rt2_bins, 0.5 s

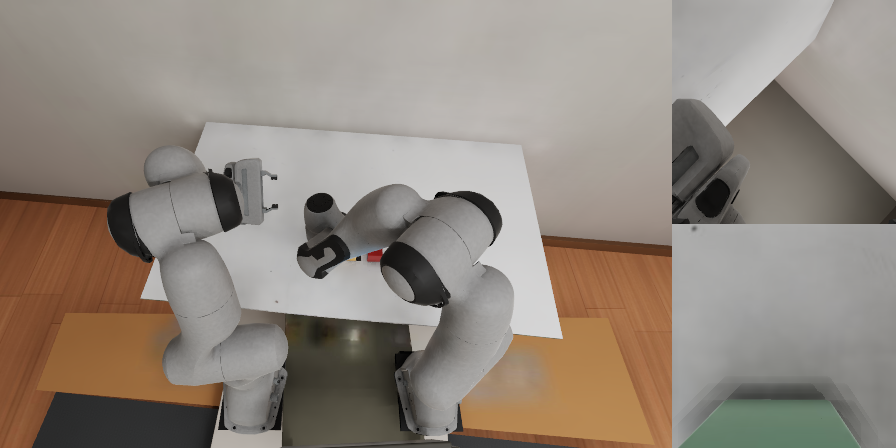R 355 64 25, -2 0 -100, 100 0 -2, 76. L 480 209 176, 0 -100 0, 71 0 71, 77. Camera -134 26 1067, 49 0 -87, 1 -100 1

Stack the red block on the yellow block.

0 129 106 186 128 128 128 1 128 128 128 128 128 128 0
